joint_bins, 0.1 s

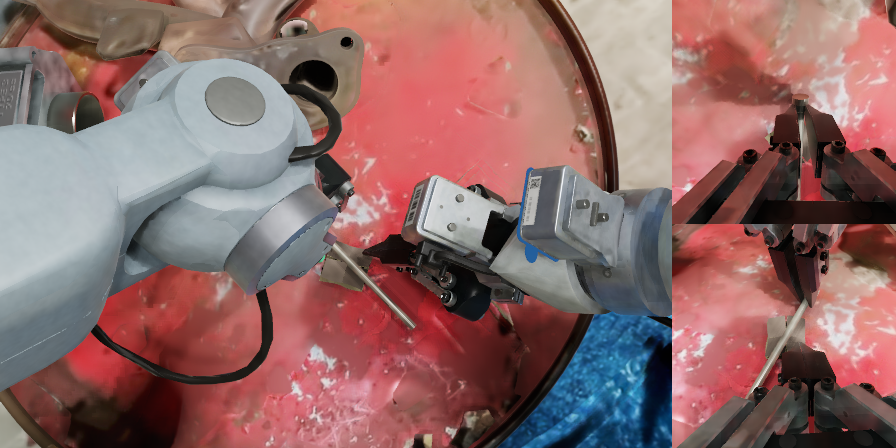R joints -7 77 -74 93 60 -21 11, 326 282 29, 16 77 -62, 98 -21 0, 0. L joints 152 12 -84 -118 -155 -7 -52, 345 327 33, 18 1 -98, 70 -70 12, 7. Camera 145 201 701, 29 16 -94, 4 -99 -15

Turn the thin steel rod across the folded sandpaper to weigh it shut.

130 124 130 136 130 124 130 0 128 128 128 128 128 128 128 0
